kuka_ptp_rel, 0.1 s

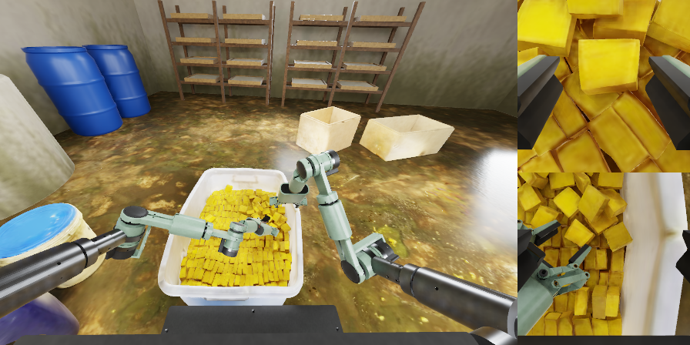R joints 142 -103 -92 -89 -8 115 22, 623 -138 441, 41 -1 -91, -1 -100 1, 75. L joints 29 94 7 -62 -18 41 -79, 646 -81 258, 53 -42 -74, -62 -78 0, 51. Torso joints 159. Base. Camera 102 -2 1027, 79 -2 -61, -1 -100 2

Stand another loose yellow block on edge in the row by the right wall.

L: PTP_REL {A1 0.07, A2 0.60, A3 0.26, A4 1.39, A5 -0.25, A6 -0.87, A7 0.12}
L: GRIP(50.2)
